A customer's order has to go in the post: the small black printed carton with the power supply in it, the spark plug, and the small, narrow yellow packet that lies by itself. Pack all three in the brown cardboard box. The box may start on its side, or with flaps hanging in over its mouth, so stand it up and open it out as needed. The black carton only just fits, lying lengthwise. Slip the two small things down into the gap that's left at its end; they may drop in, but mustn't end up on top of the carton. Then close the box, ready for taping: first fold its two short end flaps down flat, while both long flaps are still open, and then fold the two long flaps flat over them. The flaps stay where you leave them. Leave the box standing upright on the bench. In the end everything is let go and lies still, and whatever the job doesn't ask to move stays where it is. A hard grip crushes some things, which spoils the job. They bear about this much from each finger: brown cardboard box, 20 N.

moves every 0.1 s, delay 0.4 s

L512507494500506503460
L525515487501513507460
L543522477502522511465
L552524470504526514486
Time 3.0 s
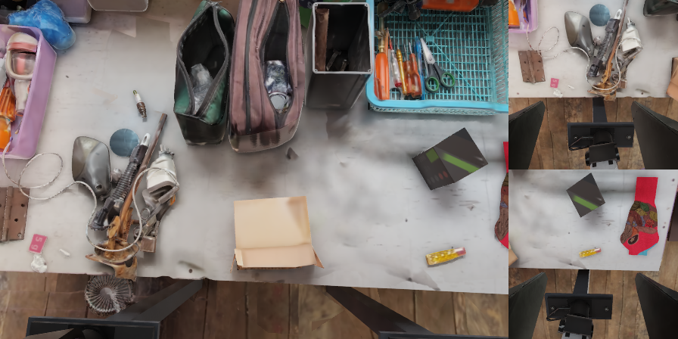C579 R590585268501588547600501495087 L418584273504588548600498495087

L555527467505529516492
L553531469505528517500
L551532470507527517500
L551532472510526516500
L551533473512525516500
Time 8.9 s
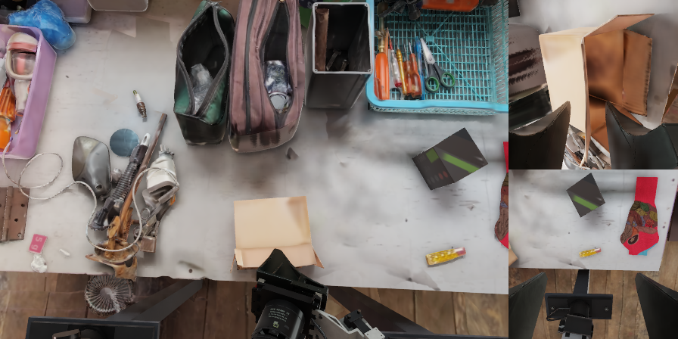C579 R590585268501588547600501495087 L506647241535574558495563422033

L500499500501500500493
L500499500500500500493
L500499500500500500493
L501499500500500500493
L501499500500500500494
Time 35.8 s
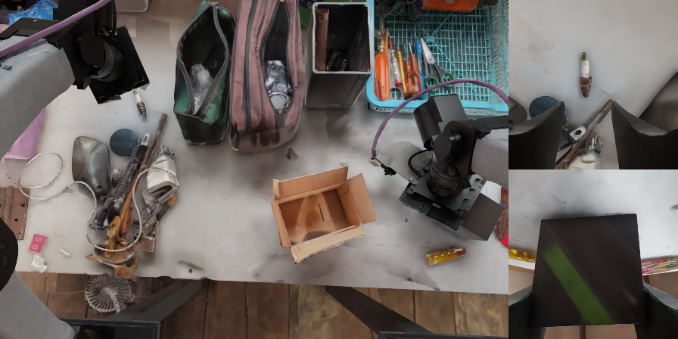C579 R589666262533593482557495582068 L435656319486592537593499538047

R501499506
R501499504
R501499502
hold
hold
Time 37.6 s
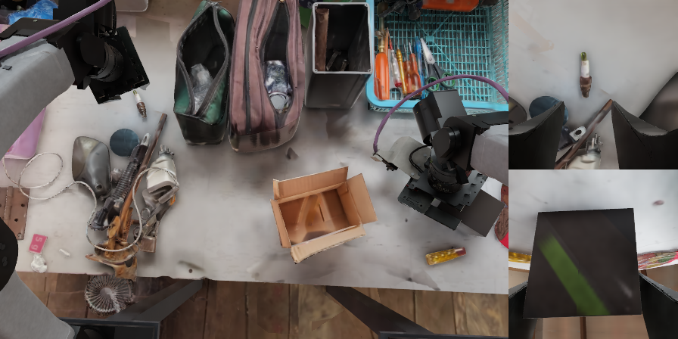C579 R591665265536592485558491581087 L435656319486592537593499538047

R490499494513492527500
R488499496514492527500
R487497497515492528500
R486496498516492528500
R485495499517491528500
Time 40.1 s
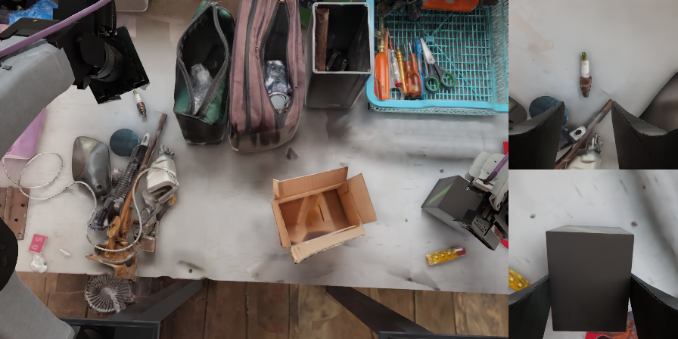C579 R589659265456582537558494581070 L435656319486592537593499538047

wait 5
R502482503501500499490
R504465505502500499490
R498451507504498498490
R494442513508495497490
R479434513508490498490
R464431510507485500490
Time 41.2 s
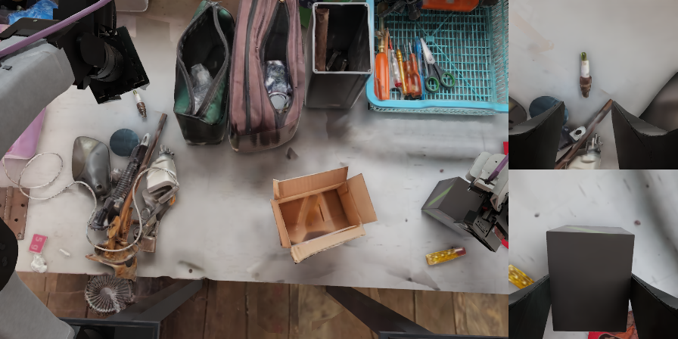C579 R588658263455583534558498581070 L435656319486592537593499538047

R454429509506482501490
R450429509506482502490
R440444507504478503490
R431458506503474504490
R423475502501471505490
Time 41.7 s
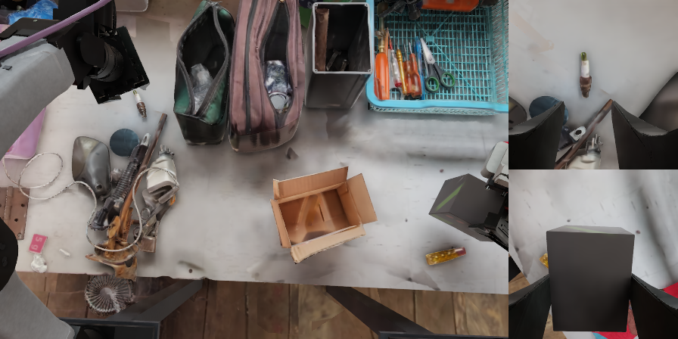C579 R580636262452584527548499587070 L435656319486592537593499538047

R420486501499470506490
R421498499498471505490
R422503499498472505490
R435505499498477505490
R445503502500481506490
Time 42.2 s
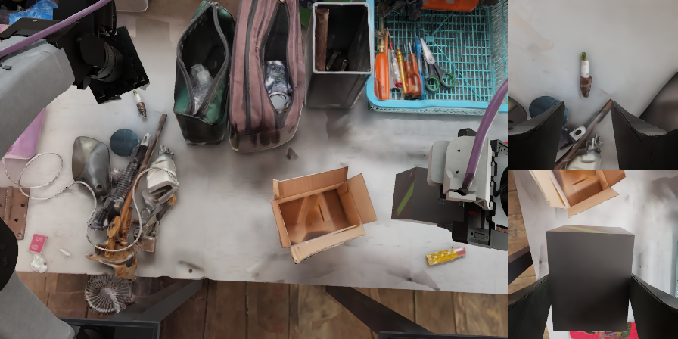C579 R554618262445583509512498599070 L435656319486592537593499538047

R465498504501489505490
R478494504502494505490
R487493505503497505490
R489493504503497505490
R490493504502497505490
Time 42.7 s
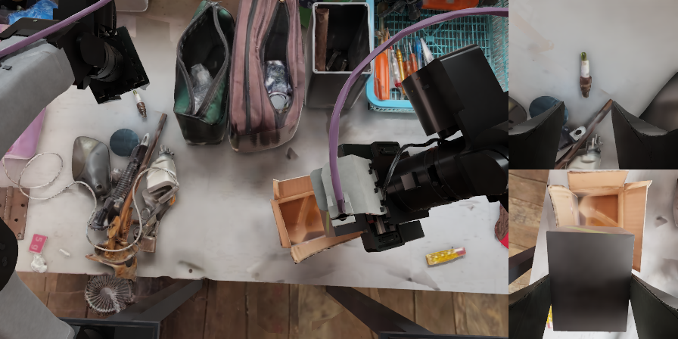C579 R529623260445582484479505598070 L435656319486592537593499538047

R490493504502497505490
R491494503502498504490
R493497501501498503490
R496499500
hold
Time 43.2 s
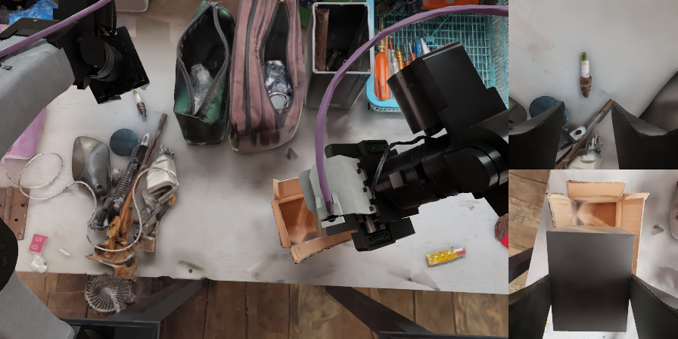C579 R527622261444581483476504597070 L435656319486592537593499538047

hold
hold
hold
R495507499501499497490 L499512498498500499500
R490514497501497494490 L497523495496499499500
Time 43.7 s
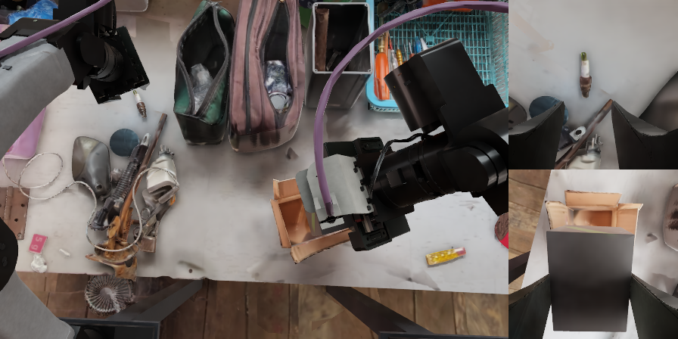C579 R525621261442580483474502597070 L435656319486592537593499538047

R490523494500496493490 L497535494496499499500
R495530494499498492490 L496545493495499499500
R503535494498501493490 L496551492494499500500
R509540491496502492490 L495552491493499500500
R511542491496503493490 L495538493495499500500
R510541492496503494490 L496525494496499500500
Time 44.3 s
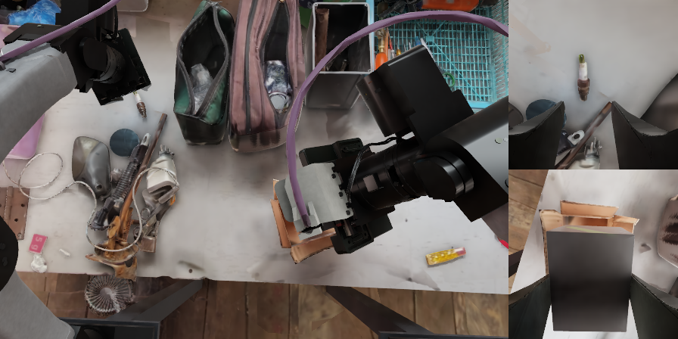C579 R519623262443581483468498595070 L435659320487592538593498538047

R510541491496503494490 L496517495497499500500
R510540490495502494490 L496515496497499500500
R511531490495502494490 L496515496497499500500
R512528490495502495490 L496515496496499500500
R511525492497502496490 L496514496497499500500
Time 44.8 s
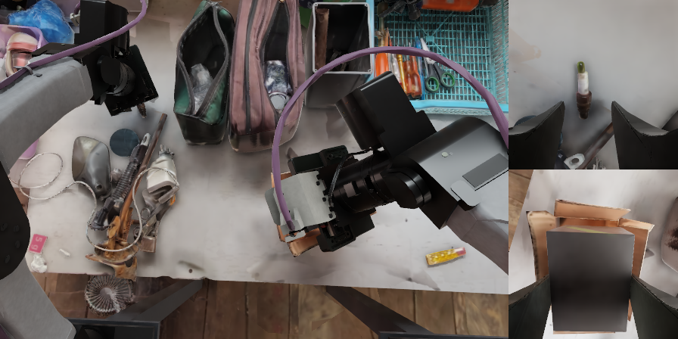C579 R518635262444582484468496595070 L435669319487593535593499538047

R511526492497502495490 L498509497
R512522491496502495490 L499503499
R515518492496502495490
R517515494497502496490
R518514495497502496490
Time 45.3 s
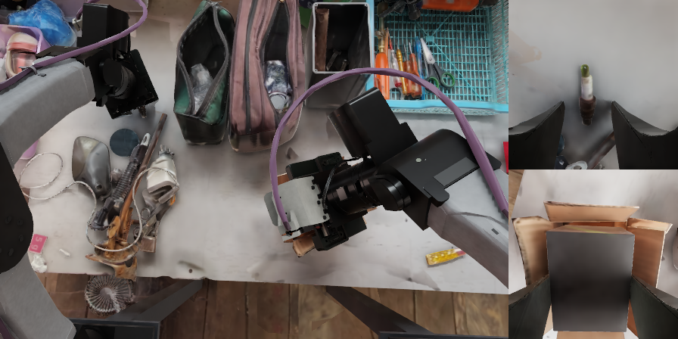C579 R518644262445582484468497595070 L434673318486593533592500538047

R517513495497502496490
R518513496497502496490
R519515495497502496490
R519516495497502496490
R517515494497502496490
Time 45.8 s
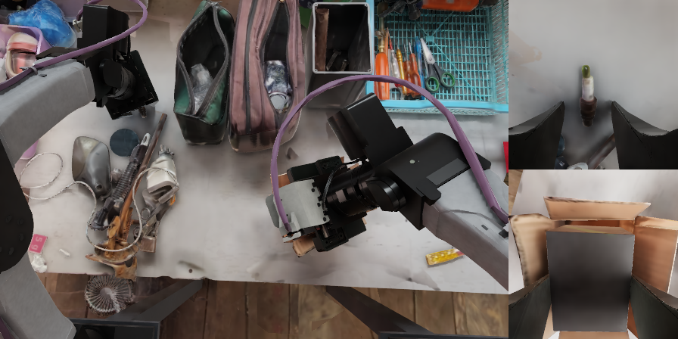C579 R519647261446582483468499595070 L434673318486593533592500538047

R514512494497502496490
R513511494497502496490
R513511494497502496490
R513511494497502497490
R511509495498502497490
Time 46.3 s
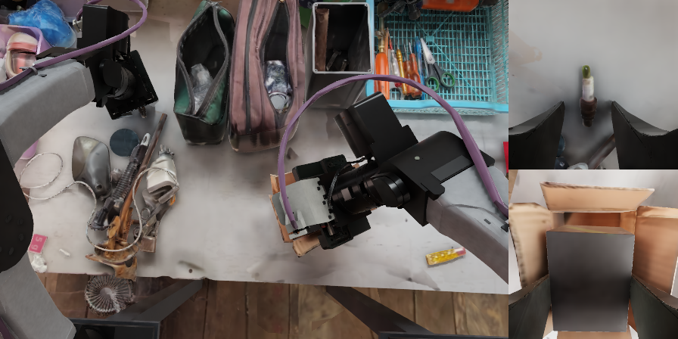C579 R521648262446582483468499595070 L434673318486593533592500539047

R508505497
R504502499
R502500500
hold
hold
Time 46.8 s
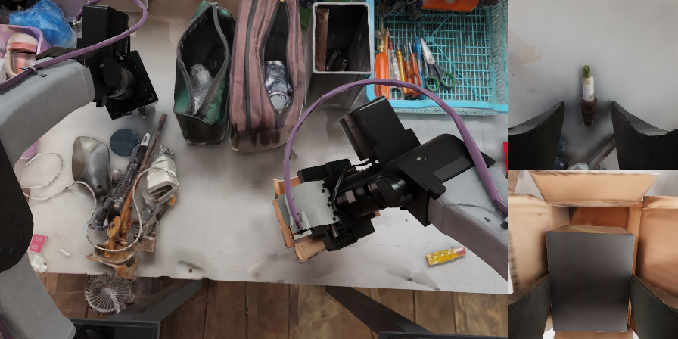C579 R524651261448583481469502595070 L434673318486593533592500539047

hold
R501500500500500500514 L500500500500500500495
L500500500500500500495
L500500500500500500492
R500500500500499500492 L500500500500500500492
R500500500500499500492 L500500500500500500492
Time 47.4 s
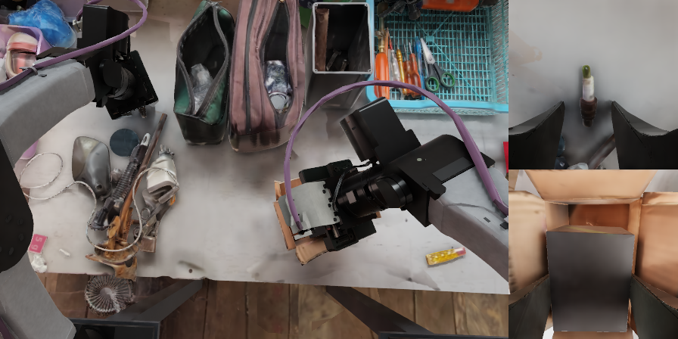C579 R524651261448584482469502595070 L434673318486593533592500539046

R500500500500500500494 L500500500500500500492
L500500500500500500492
L500500500500500500492
L500500500500500500492
L500500500500500500492
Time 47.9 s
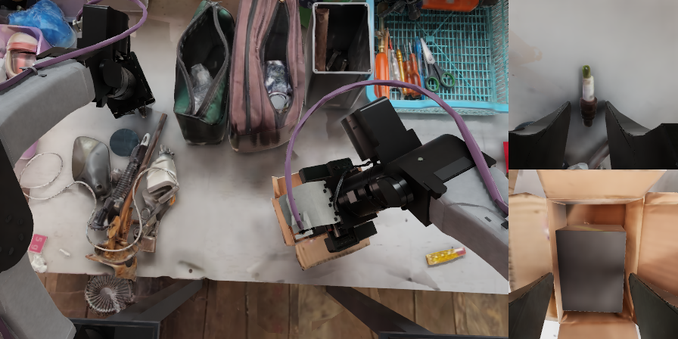C579 R524651261448583482469502595074 L434673318486593533592500539033

L500500500500500500492
L500500500500500500492
L500500500500500500493
L500500500500500500493
L500500500500500500495
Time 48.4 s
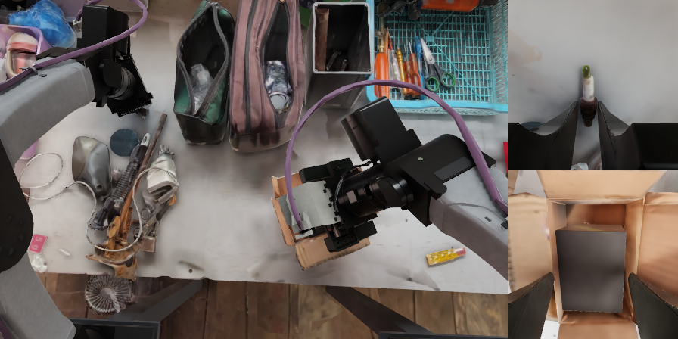C579 R524651261448583482469502595073 L434673318486593533592500539018

L500500500500500500506
hold
hold
R500498500
R500496500
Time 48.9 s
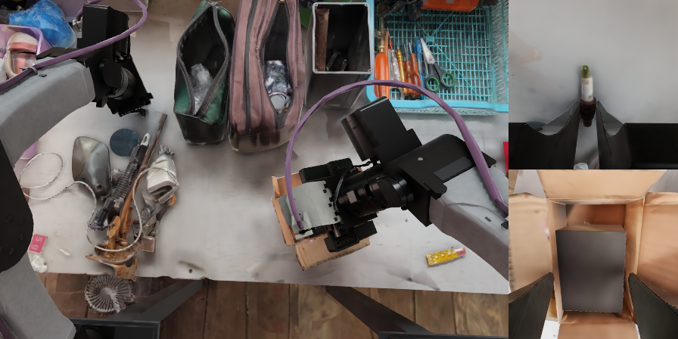C579 R524651261448583482469502595073 L434673318486593533592500539016

R500494500 L501481503501500500500
R499492501 L501461507503500500500
R499490502 L503445497506501501500
R498488504 L505429493512503503500
R497486505 L505418486517503504500
R496484507504500501500 L503420479518503506500
R495482509504500502500 L505436479515504506500
R495481509505500502500 L505448483513504506500
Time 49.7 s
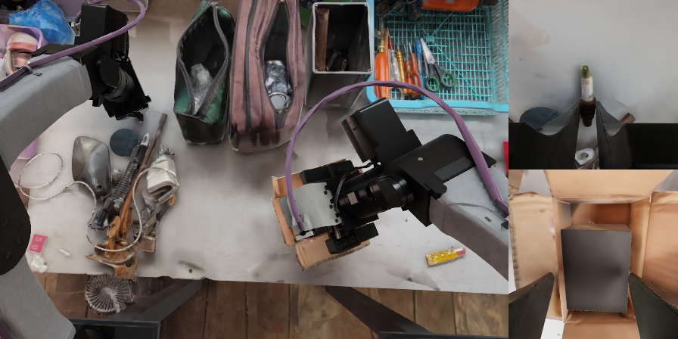C579 R525651259449584480469504595073 L433669314486595529592502539016

R495483509504500502500 L503465492509503505500
R495485508504500502500 L503476498506502504500
R495487509504500502500 L502483500505502503500
R495488508504500502500 L503485500504502503500
R495488508504500502500 L503485500504502502500
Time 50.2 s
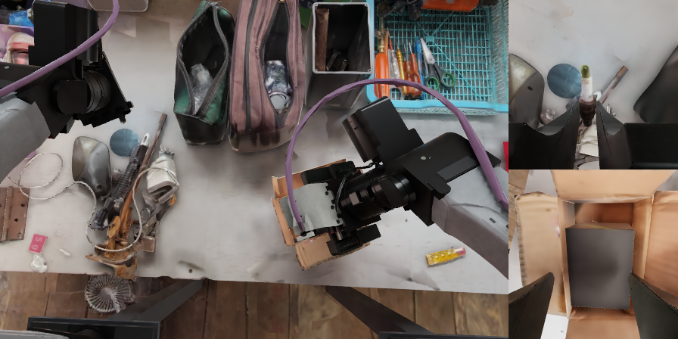C579 R525649259449584479469505595073 L434646306483588545593499537016

R495488508504500502500 L504483502505502502500
R496490507503500501500 L503485502504502502500
R498494503 L501490501503501501500
R499498501 L500496501
hold
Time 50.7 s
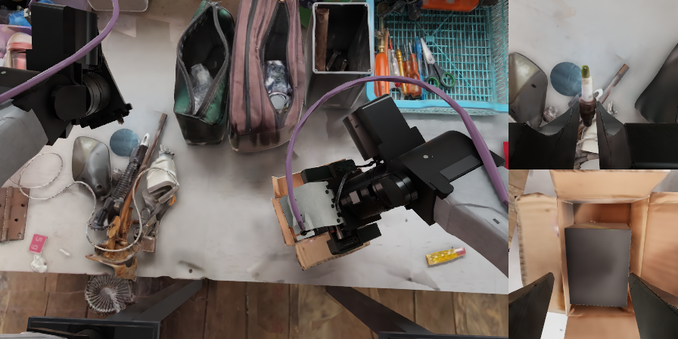C579 R525648260449584480469504595073 L434644305482587546593500536016

hold
hold
R500484500500500500492 L508496491501500500490
R500469500501500500492 L516492481
R517458497503501498487 L528486465503499500490
R535455492505502495491 L535483454504497500490
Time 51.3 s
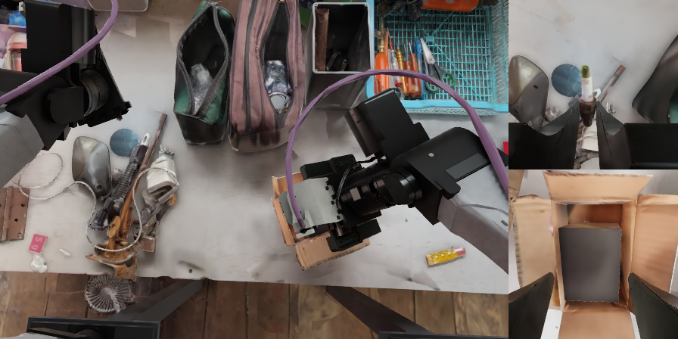C579 R524646261448584482469502595073 L434641305482585549594500535016

R557478483505502491495 L540483449504496500490
R569500480505502488500 L542485451505495500490
R573528476504501486500 L548484458506493499490
R571544477503499485500 L552482463508492497490
R568550479503498485500 L556489467508491498490
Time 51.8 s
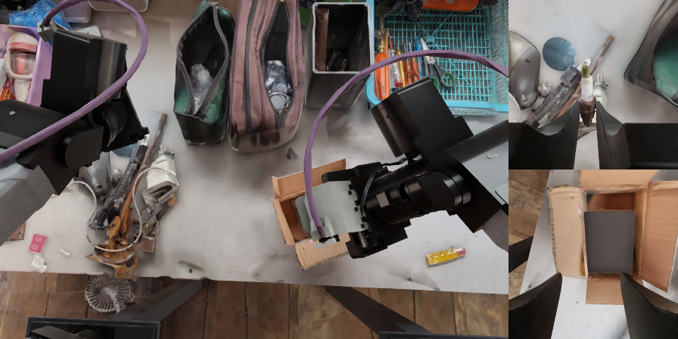C579 R532632257451586483473504596057 L445636293483584552595501530016

R567549481503498486500 L560491472509490498490
R565549479503497486500 L562495475509490498490
R563548479502497487500 L562501476508490499490
R552542480500495489500 L564503479509491498490
R542536480499495490500 L567504483509491497490
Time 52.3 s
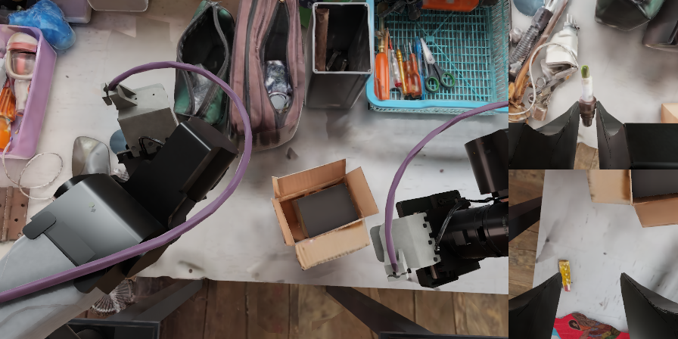C579 R560640249464593492481501598057 L468630271483581555597503525016

R524524485498494494500 L566507488509492498490
R512516487497494496500 L564510491508492498490
R504510491497495498500 L553510495507493498490
R502510491497497499500 L544509497506494498490
R501510490497498500500 L526506501505495498490
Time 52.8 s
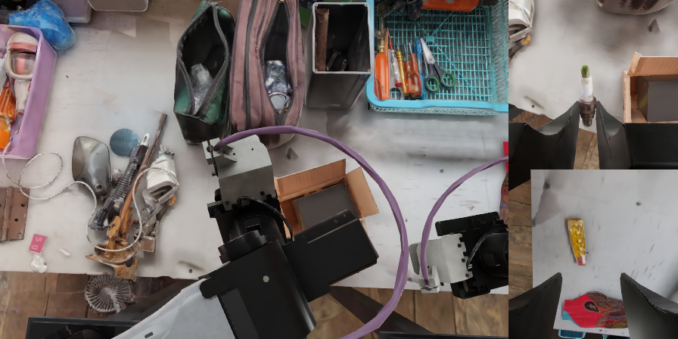C579 R581654244477597499485498599057 L495630258480577560596505526016

R501510490497498500500 L514506504504495498490
R501508493497498500500 L504505505503496500490
R501505496 L503506505502497501490
R500503497 L503507504502498501490
R500502498 L503507504
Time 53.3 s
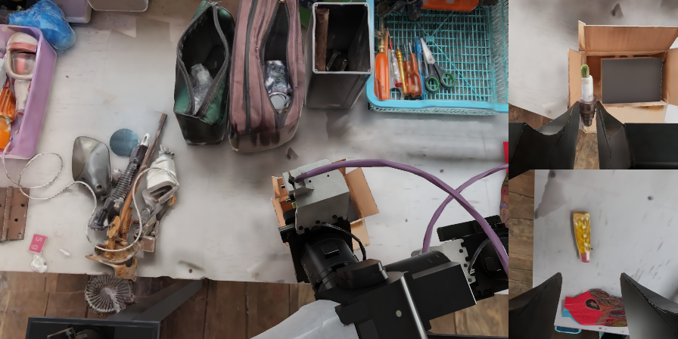C579 R583656243480598497481499598057 L512632254479574564595502530016

R500502499 L502506503
L501503502
hold
hold
hold
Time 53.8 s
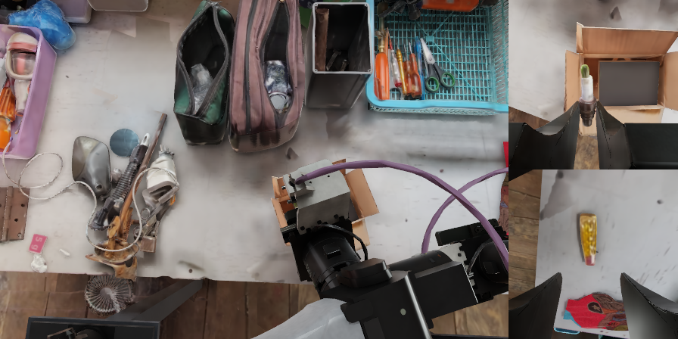C579 R583657242480598496480500598057 L513633255478573565595501532016

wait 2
R499510499 L498513502
R499519498 L496525503
R498527495 L492536502
R498527495 L488537499498501504490
R498519495 L490526499498501504490
